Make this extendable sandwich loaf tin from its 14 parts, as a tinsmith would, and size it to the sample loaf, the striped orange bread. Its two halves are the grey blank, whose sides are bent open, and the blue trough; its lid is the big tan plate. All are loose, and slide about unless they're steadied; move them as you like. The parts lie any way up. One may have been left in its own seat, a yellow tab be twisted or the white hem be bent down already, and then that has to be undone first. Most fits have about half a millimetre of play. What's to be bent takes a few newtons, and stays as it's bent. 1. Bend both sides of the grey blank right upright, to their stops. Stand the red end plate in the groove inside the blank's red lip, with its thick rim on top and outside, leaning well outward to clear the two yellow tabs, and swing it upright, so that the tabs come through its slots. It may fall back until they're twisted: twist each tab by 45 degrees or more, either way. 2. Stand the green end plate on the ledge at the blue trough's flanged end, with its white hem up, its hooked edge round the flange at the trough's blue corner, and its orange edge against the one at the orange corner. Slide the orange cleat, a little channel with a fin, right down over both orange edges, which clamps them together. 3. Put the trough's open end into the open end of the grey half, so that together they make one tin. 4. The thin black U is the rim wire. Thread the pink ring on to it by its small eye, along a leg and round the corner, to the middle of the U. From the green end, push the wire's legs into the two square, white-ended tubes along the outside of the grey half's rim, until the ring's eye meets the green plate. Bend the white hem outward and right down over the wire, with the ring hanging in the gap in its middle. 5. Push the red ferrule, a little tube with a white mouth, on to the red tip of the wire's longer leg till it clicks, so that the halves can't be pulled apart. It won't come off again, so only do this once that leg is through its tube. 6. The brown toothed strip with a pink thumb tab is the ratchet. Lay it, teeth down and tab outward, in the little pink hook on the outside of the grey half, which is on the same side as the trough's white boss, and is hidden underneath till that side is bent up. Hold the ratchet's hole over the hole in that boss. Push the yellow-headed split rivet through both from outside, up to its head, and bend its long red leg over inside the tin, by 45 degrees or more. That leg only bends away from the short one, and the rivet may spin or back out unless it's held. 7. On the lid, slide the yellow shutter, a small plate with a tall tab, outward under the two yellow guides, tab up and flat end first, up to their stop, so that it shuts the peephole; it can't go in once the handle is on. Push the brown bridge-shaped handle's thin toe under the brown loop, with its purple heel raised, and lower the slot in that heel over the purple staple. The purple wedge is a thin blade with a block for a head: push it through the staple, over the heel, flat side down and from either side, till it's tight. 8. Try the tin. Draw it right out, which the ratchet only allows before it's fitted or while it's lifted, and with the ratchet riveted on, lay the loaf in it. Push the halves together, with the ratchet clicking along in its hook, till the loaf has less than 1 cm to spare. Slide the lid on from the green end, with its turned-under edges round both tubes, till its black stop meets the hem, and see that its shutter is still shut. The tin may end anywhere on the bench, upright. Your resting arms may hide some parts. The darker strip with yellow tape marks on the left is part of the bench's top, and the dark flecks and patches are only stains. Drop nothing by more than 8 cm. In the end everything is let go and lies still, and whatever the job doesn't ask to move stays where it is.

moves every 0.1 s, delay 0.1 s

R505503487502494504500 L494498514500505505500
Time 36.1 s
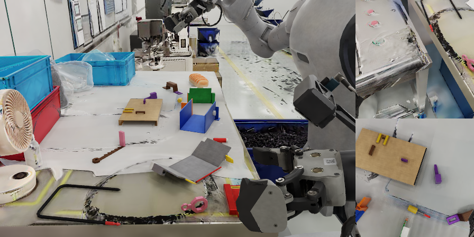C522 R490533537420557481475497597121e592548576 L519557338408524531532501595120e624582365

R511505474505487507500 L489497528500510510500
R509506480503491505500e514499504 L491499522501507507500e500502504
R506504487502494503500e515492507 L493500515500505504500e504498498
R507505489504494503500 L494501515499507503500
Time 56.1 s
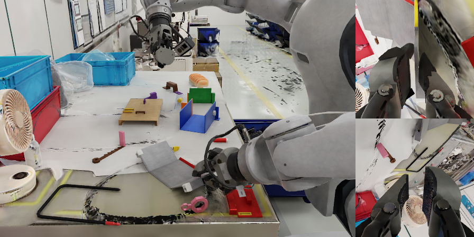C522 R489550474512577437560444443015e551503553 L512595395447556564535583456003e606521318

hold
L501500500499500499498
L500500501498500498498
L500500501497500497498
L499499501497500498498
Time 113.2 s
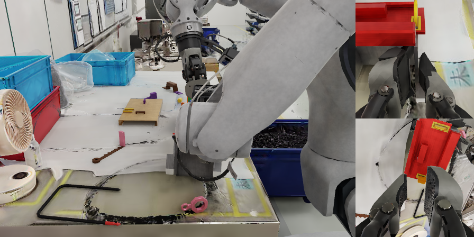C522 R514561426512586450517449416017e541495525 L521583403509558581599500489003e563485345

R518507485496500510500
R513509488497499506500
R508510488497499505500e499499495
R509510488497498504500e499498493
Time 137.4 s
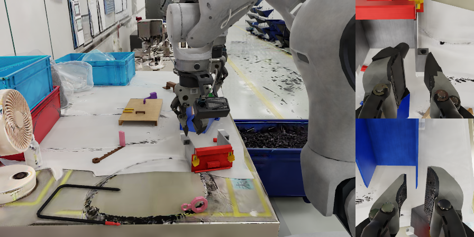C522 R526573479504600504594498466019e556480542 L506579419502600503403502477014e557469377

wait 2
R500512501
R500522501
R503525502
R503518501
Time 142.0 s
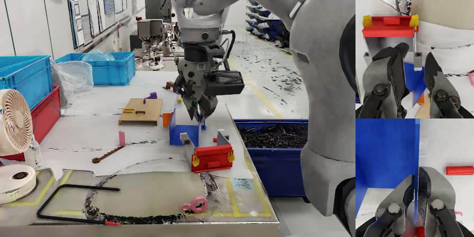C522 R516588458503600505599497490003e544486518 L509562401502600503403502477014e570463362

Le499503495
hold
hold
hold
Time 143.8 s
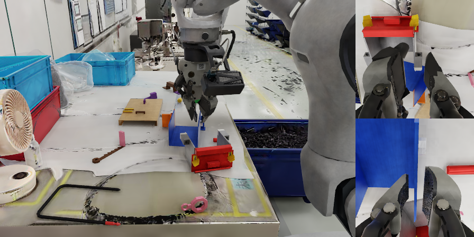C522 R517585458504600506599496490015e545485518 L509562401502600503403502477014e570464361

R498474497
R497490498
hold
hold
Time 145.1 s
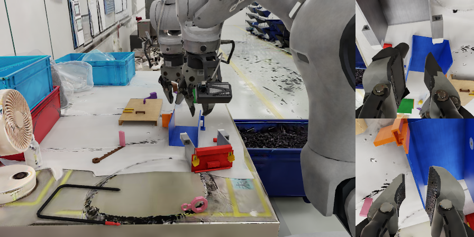C522 R497577470507600505593496464022e544487522 L511569424502599516400503493014e562468366

R474499516500511499500 L502509532505507501500
R470499519500512499500 L502510535505508501500
R478500514500508499500e498503493 L502507525504505500500
R490501506500513500500e501497492 L501506521504504500500
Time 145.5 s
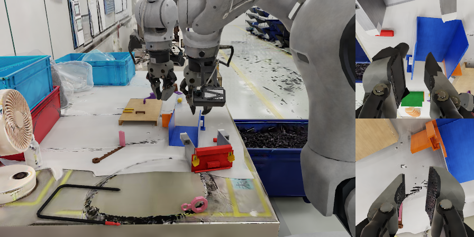C522 R487577476509600503587493452022e543490521 L512572436503597522400502502014e558470370

R497500502501517501500 L500506520503504501500
R499498500501515501500 L501506519503504500500
R500499500501512500500 L501505515502503500500
R500500500501510500500 L501504512502503500500
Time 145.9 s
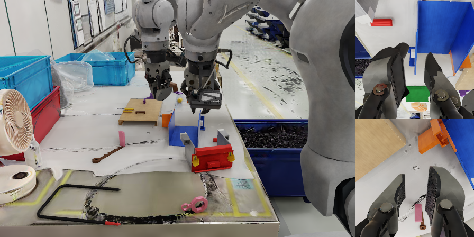C522 R487577477509600502575495434022e543489520 L513574443503597526400502507014e556473372

R500500501501508501500 L501502510502502500500
R500500500501507501500e503494494 L501502508
R500499500500506500500e503494493 L500502507501502500500e500496510
R499499501501505500500 L500502507e500495511
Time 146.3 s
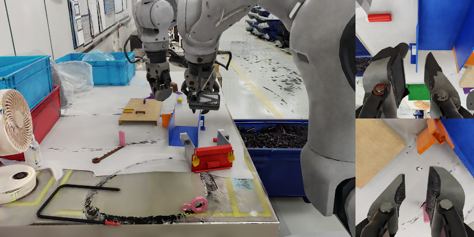C522 R487577476509600502567495426022e543488518 L513575447504596529400502510014e555473374

R499499501501505501500 L499501505500501501500
R500499500500505501500 L500501506501501501500
R500499500500503500500 L500501504
R500499500501524500500 L501501502
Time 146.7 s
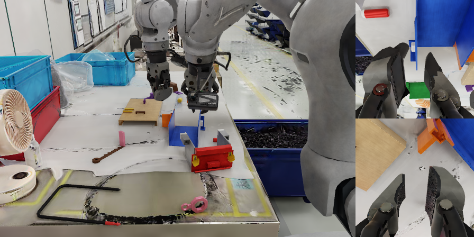C522 R487577476509600502563496422022e543487517 L513575448504596529401500511014e555472377

R499500500503545501500 Le502494509
R500500500503550502500 Le503493510
R500499500503550502500
R501499501502529501500
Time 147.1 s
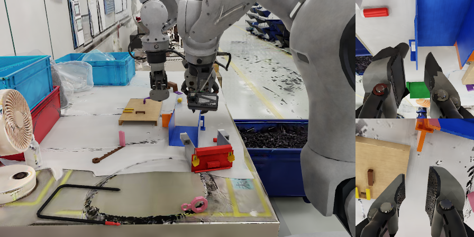C522 R487577476508600501496501400022e544487517 L513576448503596529401500511014e555471378

R500499499500507500500
hold
hold
hold
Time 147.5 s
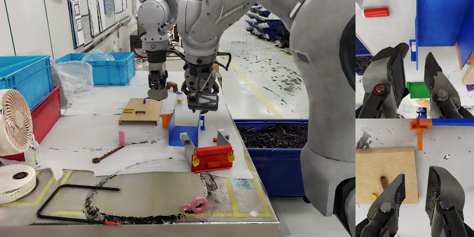C522 R486576477507600501490501401022e543487517 L513575448504596529401500511014e555471378

hold
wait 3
R500512500500497499500 L500511504
R500522499500495499500 L500521506
R501525499501496499500 L501524505
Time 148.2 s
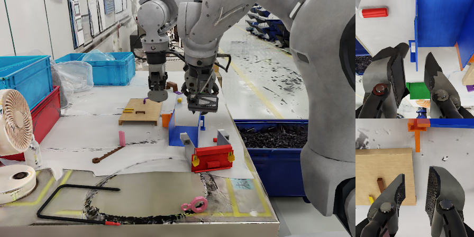C522 R486580476508600500493500400022e543489517 L513579450504596529401500511014e554472380

R501518500 L501516503
R501514501501498500500 L500512503500500499500e497501513
R500513501 L499511503e498500516
R501512501 L499511501
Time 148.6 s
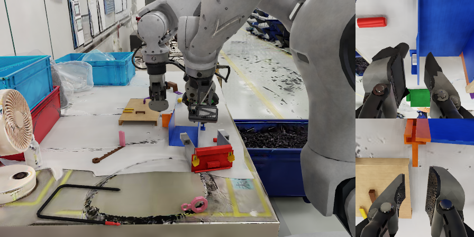C522 R487586475509600500496501400022e541492516 L514585451505595529401502511014e552475383

R501510501 L499508501
R500508501e500500494 L500507502
R501507501500499499500e500499493 L499506502e501498512
R500506502 L499506501e501496515
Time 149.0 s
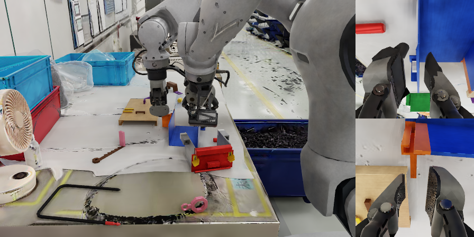C522 R487590475510600500496500400022e540493516 L514588452505595530401502511014e551475386

R499505502 L499505499
R500506501 L499505500
R500505501 L499503501
R500503501501500501479 L499502501500500500485e501498509
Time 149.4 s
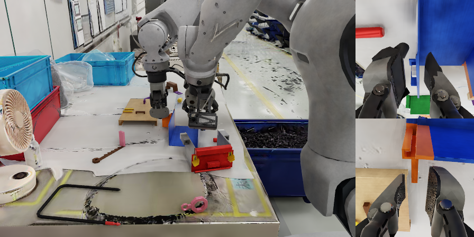C522 R487591476510600500497500400022e540494515 L514590452505596529401502511014e551474390

R499501501501500501479 L499501500500500500485e502497508
R500500501500500500489 L499500499499500501494
R500500501500500500495
R500500501500500500496
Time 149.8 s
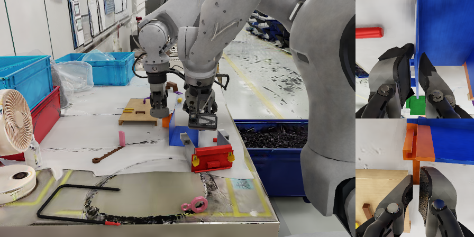C522 R487592476509600500497501400006e540494515 L514590453505596529401501511003e552474392

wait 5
R500498500
R500496500
R500493500
R500493500
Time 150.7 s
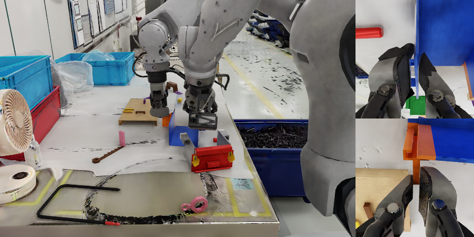C522 R487591476509600500496501400006e540493515 L514590453504596529401501511003e552474392

R500495500500501500496
R500495500
R500493500
R500492499500501500496
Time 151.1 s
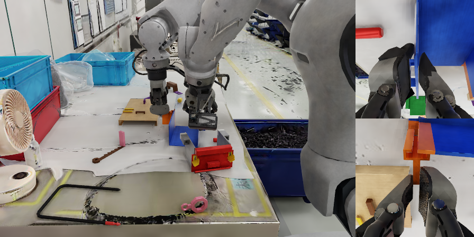C522 R487589476509600500496501400006e541492515 L514590453504596529401501511003e552474392

R500493499
R500495499500501501496
R500494499e503493496
R500493499e504493495
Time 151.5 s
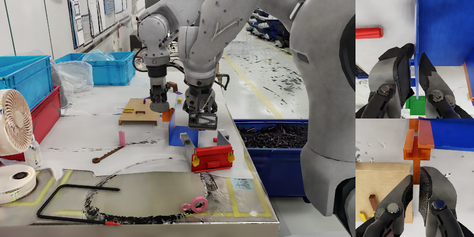C522 R487587476509600500494500400006e541491515 L514590453504596529401501511003e552474392

R500493500500501500496
R500493499
R500495499
R500494499
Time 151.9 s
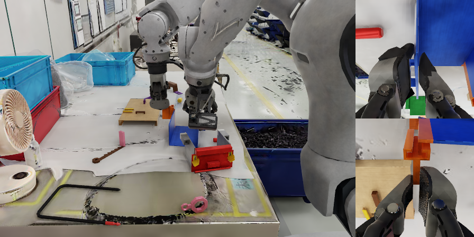C522 R487584476509600500493500400006e542489514 L514590453504596529401501511003e552474392

R500494499500501500496
R500493499
R500493499500501501496
R500494499
